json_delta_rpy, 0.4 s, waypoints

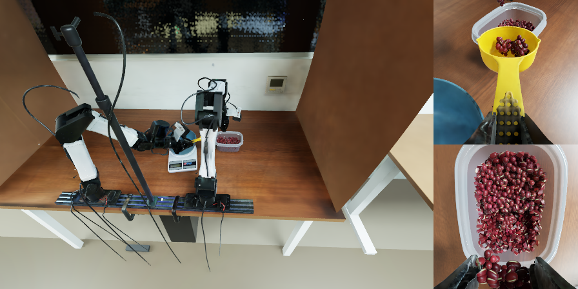R 388 -311 144, -2 -16 -99, -100 3 1, 34. L 259 -143 142, 49 -73 -48, -83 -56 0, 18. Camera -454 -335 817, 72 6 -69, 6 -100 -2

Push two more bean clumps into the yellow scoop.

{"right": {"position": {"x": -5.8, "y": 2.1, "z": 13.0}, "rotation": {"roll": 0.0, "pitch": 0.5, "yaw": 0.0}, "grip": 0.09}, "left": {"position": {"x": 1.8, "y": -2.0, "z": -0.2}, "rotation": {"roll": 0.2, "pitch": 0.0, "yaw": -0.3}, "grip": 0.03}}
